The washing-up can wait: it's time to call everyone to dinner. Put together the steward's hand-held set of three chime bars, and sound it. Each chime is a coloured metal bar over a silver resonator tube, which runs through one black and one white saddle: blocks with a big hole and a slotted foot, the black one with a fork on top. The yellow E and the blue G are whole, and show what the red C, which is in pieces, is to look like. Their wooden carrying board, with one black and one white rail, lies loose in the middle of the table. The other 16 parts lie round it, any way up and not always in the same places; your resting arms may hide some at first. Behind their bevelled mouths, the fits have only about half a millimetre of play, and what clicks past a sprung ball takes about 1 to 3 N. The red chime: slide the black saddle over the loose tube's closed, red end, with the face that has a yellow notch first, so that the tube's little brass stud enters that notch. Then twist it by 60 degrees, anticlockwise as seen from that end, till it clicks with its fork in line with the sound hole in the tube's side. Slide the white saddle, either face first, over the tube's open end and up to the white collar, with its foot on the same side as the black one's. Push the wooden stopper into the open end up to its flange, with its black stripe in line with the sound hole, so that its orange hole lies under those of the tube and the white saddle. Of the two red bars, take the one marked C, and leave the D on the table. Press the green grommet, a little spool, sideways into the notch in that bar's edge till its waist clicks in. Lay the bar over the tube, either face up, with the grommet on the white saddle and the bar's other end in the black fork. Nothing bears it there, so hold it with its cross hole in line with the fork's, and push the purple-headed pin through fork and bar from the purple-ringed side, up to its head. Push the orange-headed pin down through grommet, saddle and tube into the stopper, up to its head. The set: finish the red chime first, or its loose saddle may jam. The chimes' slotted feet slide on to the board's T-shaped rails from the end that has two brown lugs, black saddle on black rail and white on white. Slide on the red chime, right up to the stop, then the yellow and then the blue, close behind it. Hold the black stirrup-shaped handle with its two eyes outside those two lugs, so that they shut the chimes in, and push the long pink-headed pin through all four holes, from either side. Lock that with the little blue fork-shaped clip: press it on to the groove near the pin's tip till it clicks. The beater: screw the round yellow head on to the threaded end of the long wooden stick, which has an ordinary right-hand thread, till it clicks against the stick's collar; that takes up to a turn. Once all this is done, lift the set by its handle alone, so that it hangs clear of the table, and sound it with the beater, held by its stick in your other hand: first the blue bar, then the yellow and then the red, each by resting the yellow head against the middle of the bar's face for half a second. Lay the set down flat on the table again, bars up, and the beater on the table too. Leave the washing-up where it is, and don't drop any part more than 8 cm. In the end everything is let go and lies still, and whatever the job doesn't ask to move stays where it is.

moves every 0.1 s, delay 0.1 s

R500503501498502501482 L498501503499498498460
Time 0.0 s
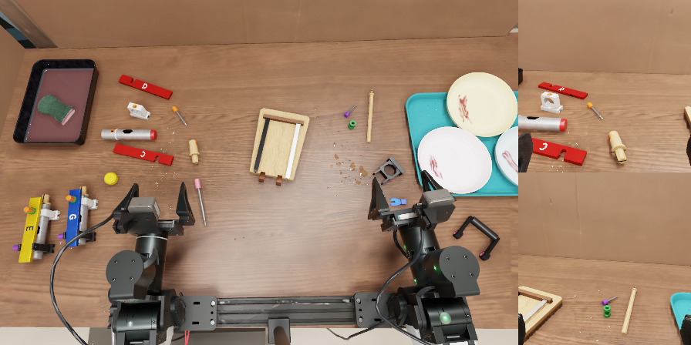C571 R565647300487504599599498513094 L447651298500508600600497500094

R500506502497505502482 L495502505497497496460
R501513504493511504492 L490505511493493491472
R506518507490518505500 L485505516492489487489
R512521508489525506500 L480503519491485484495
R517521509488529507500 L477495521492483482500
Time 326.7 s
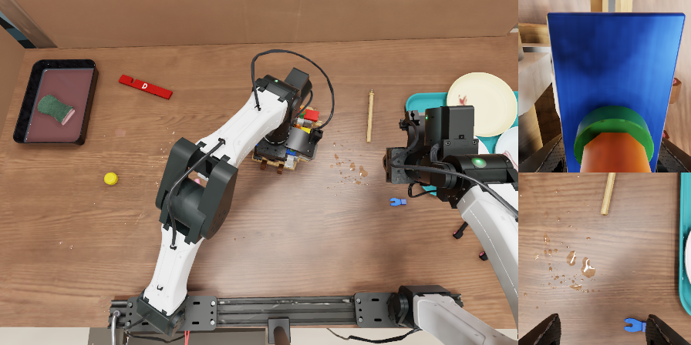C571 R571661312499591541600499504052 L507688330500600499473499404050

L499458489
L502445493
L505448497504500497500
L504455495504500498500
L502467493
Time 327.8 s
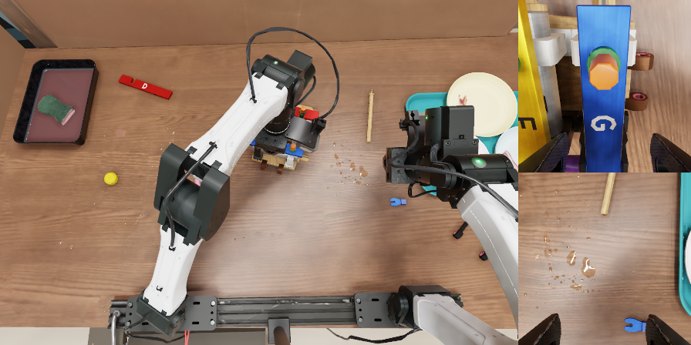C571 R571661312499591541600499504052 L505674329499600498473498404051

L502489495
L502498495
L502503496
L501503497
L500503498
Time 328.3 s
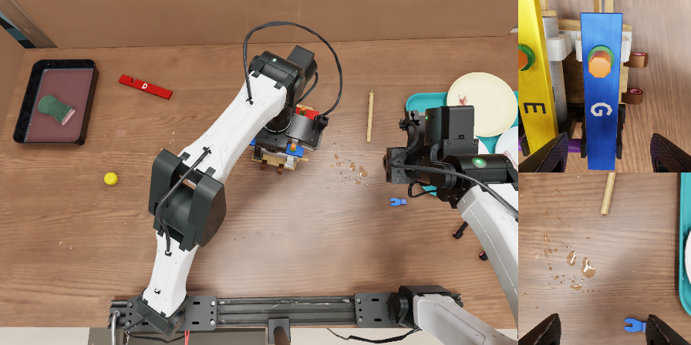C571 R571661312499591541600499504052 L506670328500600501474501403051

L499503499
L499503499
L499503499
L499503499
L499503499
L499503499
L499503499
L499503499
L499503499
L499503499
L499503499
L499502499
L500502500
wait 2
R508503496498498499500
R515505492497496498500
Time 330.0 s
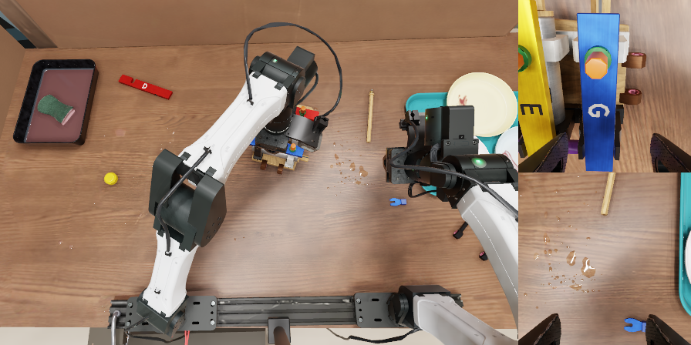C571 R571661312499591541600499503052 L506670328500600500474500403051

R526508486494491497500
R531511482493486497500
R525510484494484497500
R524511484494481497500
R526514482492480498500
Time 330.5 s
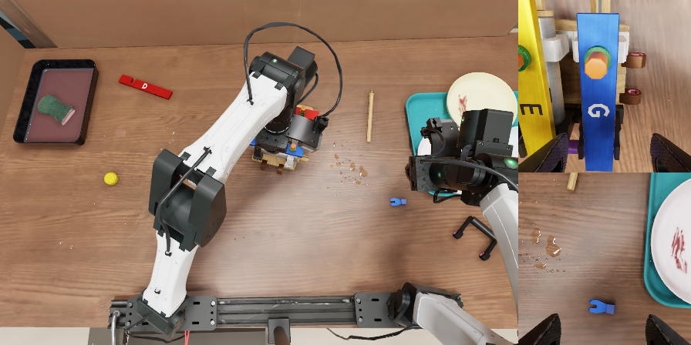C571 R583662307501594535599496509052 L506670328500600500474500403051

R530515481491480498500
R530515482492478498500
R531511484493477498500
R531509486494477497500
R532509486494477497500
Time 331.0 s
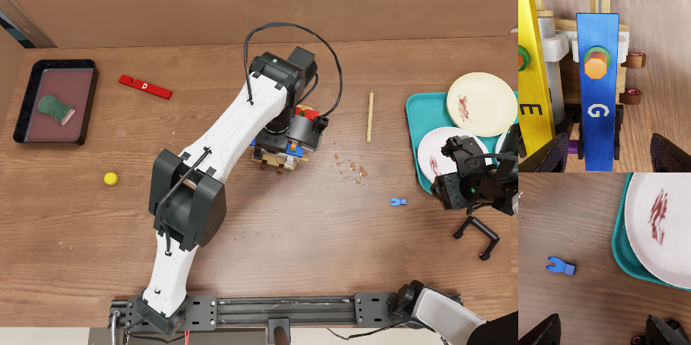C571 R598667298499597523596495526052 L506670328500600500474500403051

R533510485493477497500
R534510484493478497500
R535510484493478497500
R537511482492478497500
R536511482491479497500
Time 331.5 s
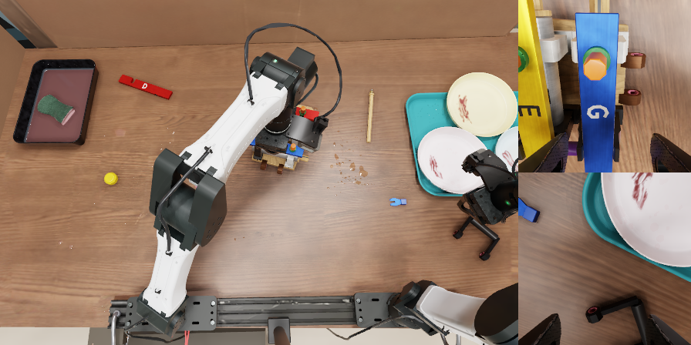C571 R613670291498599514589495546052 L506670328500600500474499403051

R537513481491479496500
R536513482491480496500
R533513483492482496500
R523511488494486497500
R518513490495488498500
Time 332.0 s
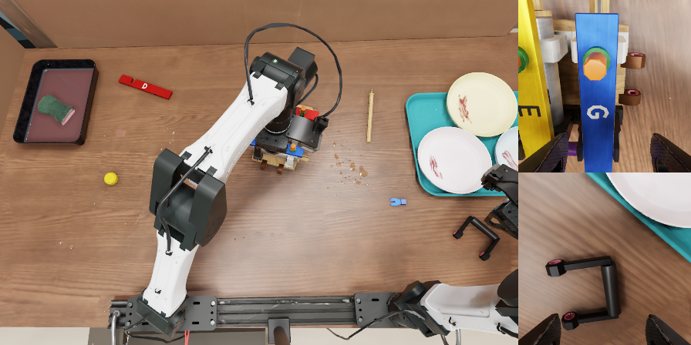C571 R626674284499600505578498563052 L506670328500600499474499403051

R515514493496490499500
R515516494496492499500
R513515495496493499500
R511513495497494499500
R508510496497496499500
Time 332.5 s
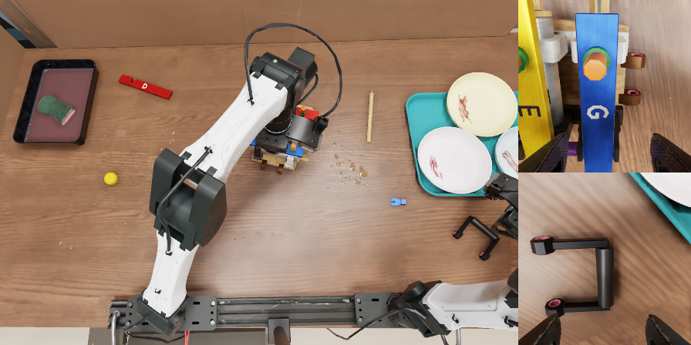C571 R631678282500600501572499570052 L506670328500600500474499403051

R505511497498497500500
R503513497498498501500
R502516497498498501500
R501517496497498501500
R498515495497499502500
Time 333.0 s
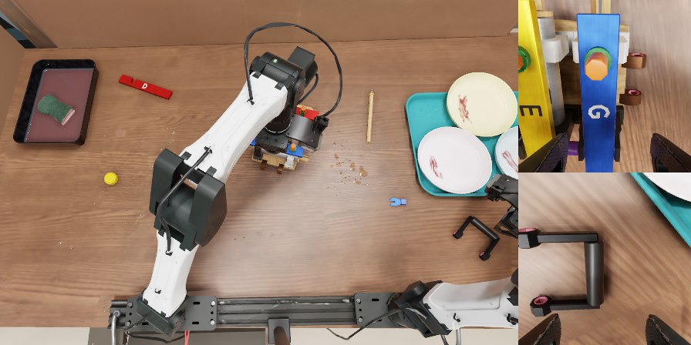C571 R633680282503600502570497571052 L506670328500600500474500403051

R495514493496499503500
R495513493497499503500
R495513493497499503500
R495513493497499503500
R495513493496499503500
R495511494497499503500
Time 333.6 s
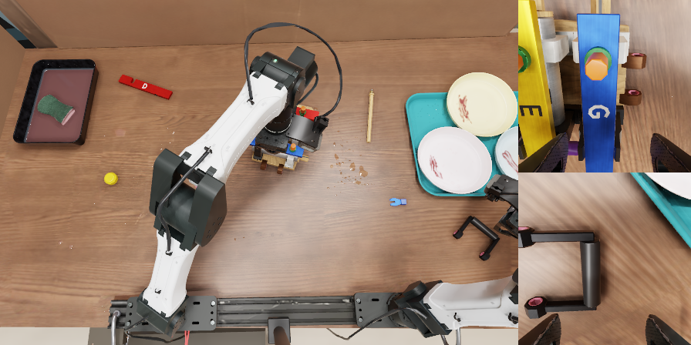C571 R634681282503600501570497572052 L506670328500600500474500403051

R497507496
R499503498
hold
hold
hold
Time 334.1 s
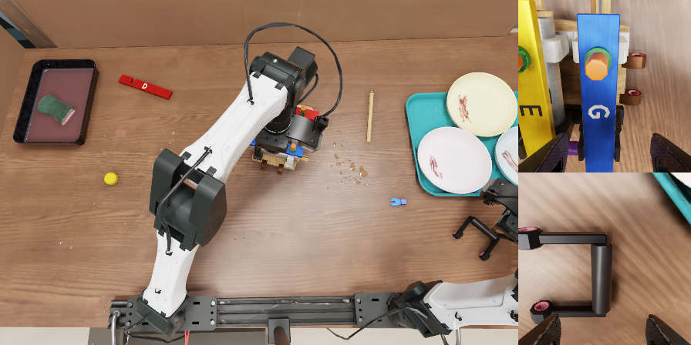C571 R633683281501600499569500572052 L506670328500600500474500403051

hold
R499505500
R499510500
R497518500500501501500
R496521500
R495520500500501502500
R496516500
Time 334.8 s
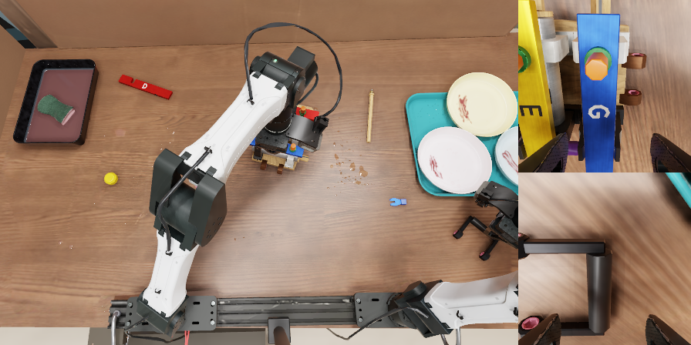C571 R633689281501600500569499572052 L506670328500600500474500403051

R497512501
R498510501
R498509501
R498507501
R498507501
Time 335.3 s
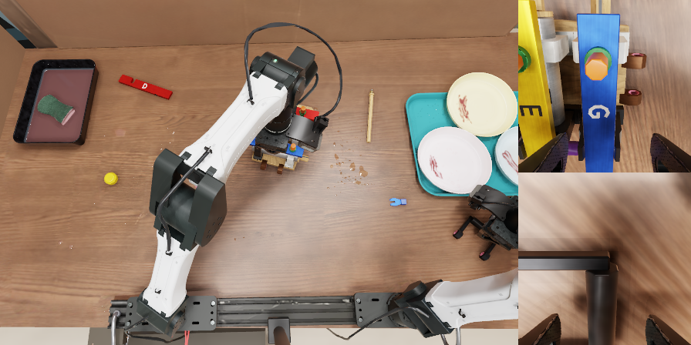C571 R632695281501600499569500572052 L506670328500600500474500403051

R498508501
R498506501
R497503501
R498501502
R499500502
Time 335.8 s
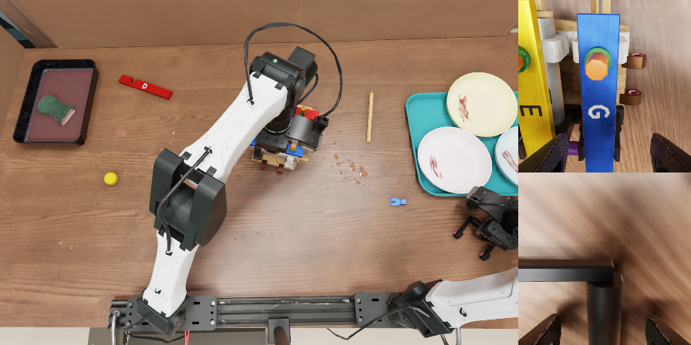C571 R632697280500600499569500572052 L506670328500600500474500403051

R499500502
R498500502
R498500501
R499500501
R499500501
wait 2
R499500501501501501460
R499500501501500501460
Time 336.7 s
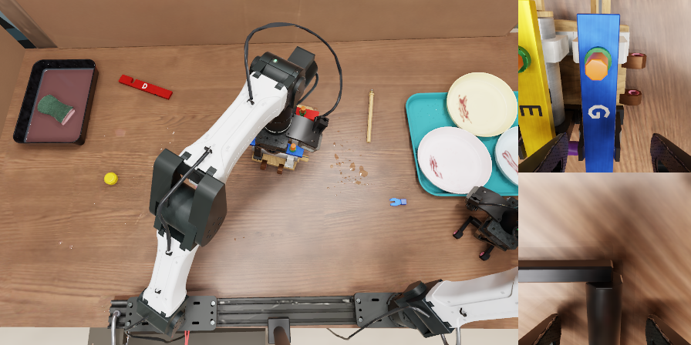C571 R632697280500600499570500572042 L506670328500600500474500403051

R499500501501500500470
R499500501500500500484
R499500501500500500485
R500500501500500500485
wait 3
R499494500 L495500500500497499500
R499488499 L491499500501494499500
R495481501500497500490 L483499495502487498500
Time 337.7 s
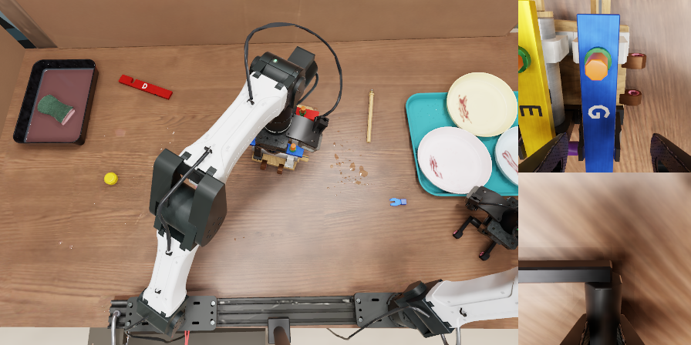C571 R632697280500600499570501571016 L506670328500600500474500403051

R491473503500495499490 L473497491503481497500
R483473509502490497490 L466489488505475496500
R475477513504486495490 L465482488507473494500
R464486510503483497490 L468483487506474495500
R458492506502482498490 L470488487504476495500
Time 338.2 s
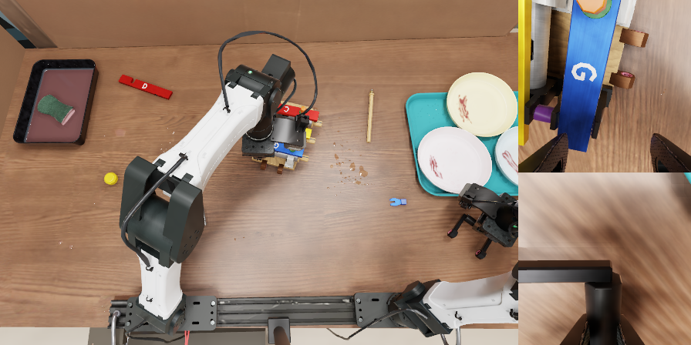C571 R624692281499600498564502577016 L496671326503600504497504400051

R461493506502482498490 L474493488503479496500
R461493507502482498490 L476494488503480496500
R462493508502482498490 L476493489504480496500
R460494508502482498490 L476492489504480496500
R472494506503487498490 L481493491503485497500
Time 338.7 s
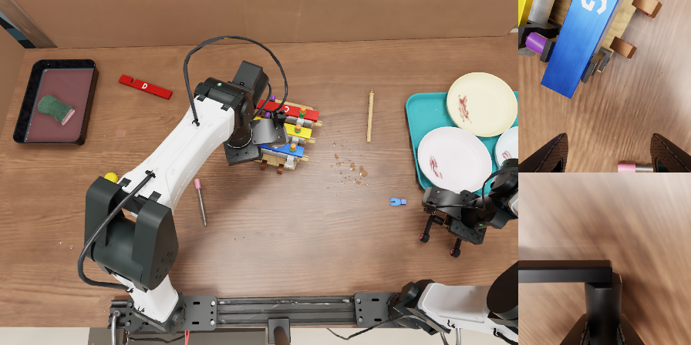C571 R606692282499600497544503590016 L487669323505599509522508403051

R472495506503488498490 L482494490503485497500
R468495506502487499490 L480495490504484497500
R460495507502485499490 L476494488504482497500
R471495506503490499490 L481493491504485498500
R471495505503490499490 L481494491504485498500
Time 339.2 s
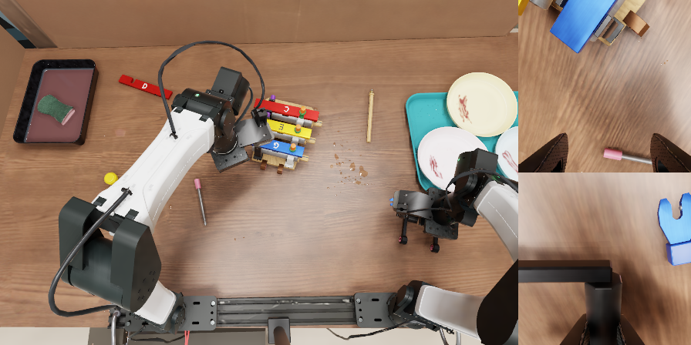C571 R591692284500600498524502597016 L480668320506599514540510409051

R467495505503488499490 L479496490504484498500
R459495506503486499490 L473496489504482498500
R471495505502490499490 L478496491504485498500
R471496505502491499490 L479496491504485498500
R467496506502489499490 L478497490504484498500
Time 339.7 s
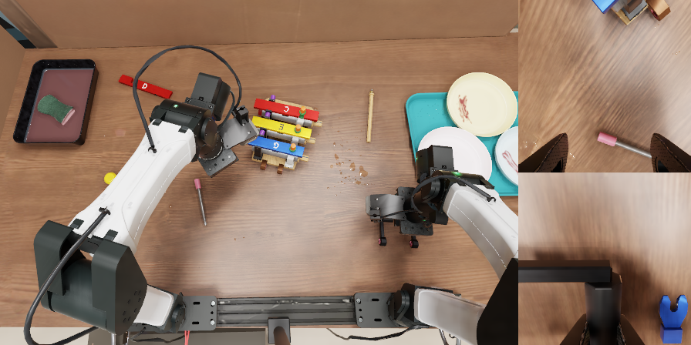C571 R578691286500600498506502600016 L474667319507598518555512417051

R459496507502486499490 L475497488504482498500
R471496506502491499490 L480496490503486499500
R471496508503491499490 L480497490503485499500
R466495510503489499490 L478498489504484499500
R459495513503486499490 L474498488504482498500
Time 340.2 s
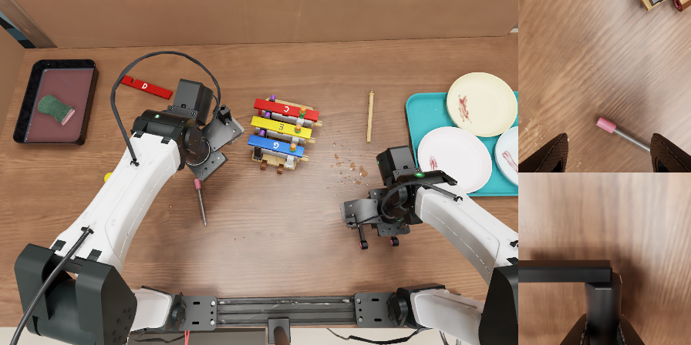C571 R564692285501600497488503599016 L468666316506597522568512428051

R470493515504491500490 L479497490504485499500
R469492517505491500490 L479498491504485499500
R463492516505489500490 L478499489504484499500
R455492517505485500490 L474499488504482499500
R467492516505490501490 L480499490503485499500
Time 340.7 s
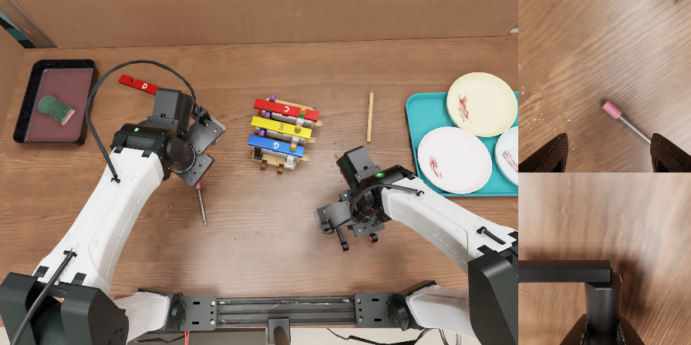C571 R550693286502600496470504595016 L460665314505596527581512442051

R466492516505489501490 L479499490503485499500
R462492515505487500490 L477500489503484499500
R453492515504484500490 L474500487504481499500
R467492513504489500490 L481499490504486499500
R467492514505489501490 L481500489503486499500
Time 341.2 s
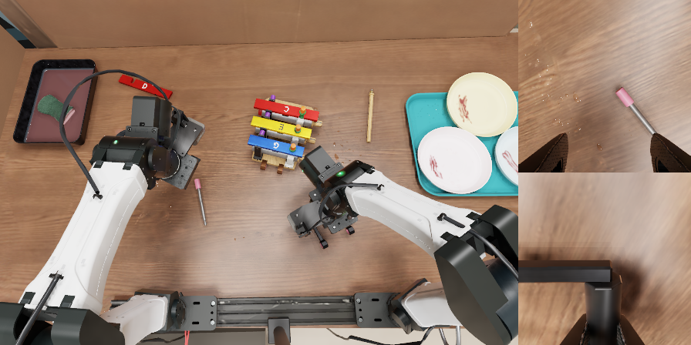C571 R535693288501600498453503588016 L453663312503595530590511458051

R463492513504487500490 L479501489503484499500
R454492513504483500490 L475501487504482499500
R465492511504487500490 L481500489504486499500
R466492510504486500490 L481500489503485499500
R463492511504484500490 L479501489503484499500
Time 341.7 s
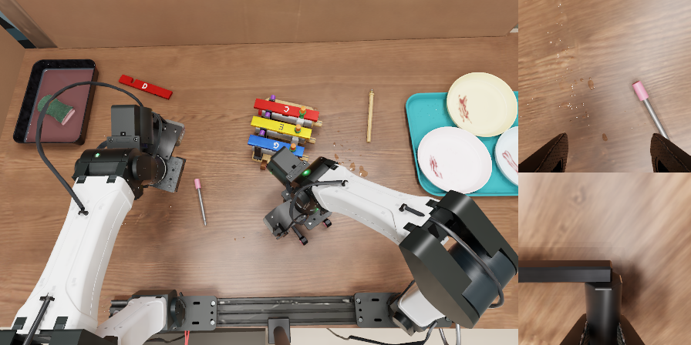C571 R521693290501600499441501581017 L447662310500594534596509474051

R454492512504481500490 L476502487503482499500
R466492510503485500490 L482502488503486499500
R466492510504485500490 L482501489503486499500
R463492510503484500490 L480501488503484499500
R453492510504481500490 L476501487504482498500
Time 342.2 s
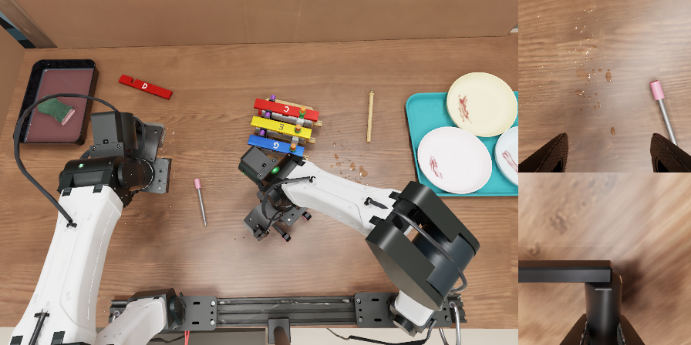C571 R507693292501600499428501569017 L440661308496593536599507491051

R465492509504485500490 L482502489503486499500
R468495508504485501490 L482502488503485499500
R471497509503486500490 L481502488503484498500
R469499509503486500490 L479502487504483498500
R476498506503488500490 L485502489503487499500
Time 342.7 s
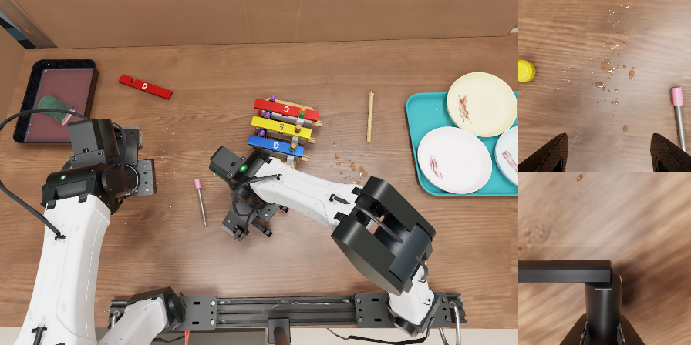C571 R494694294500600499417500556017 L432660306492592538599505510051

R483498505504491500490 L487503489502488498500
R488498506504493501490 L487503489502488498500
R489499506504494501490 L486503489502488499500
R489499507504495501490 L489503489503489499500
R489499507504495501490 L490504490502490499500
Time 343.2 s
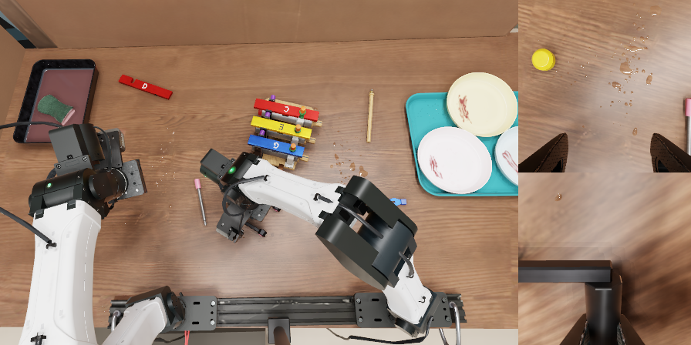C571 R491697294501600499414501551017 L426660304488591539597502524051

R489497507504496501490 L492504491502492499500
R489497507504496501490 L493504491502493499500
R490498507504496501490 L492503491502492499500
R491499506504496501490 L492503491502492499500
R491499506503496501490 L495504492501494500500
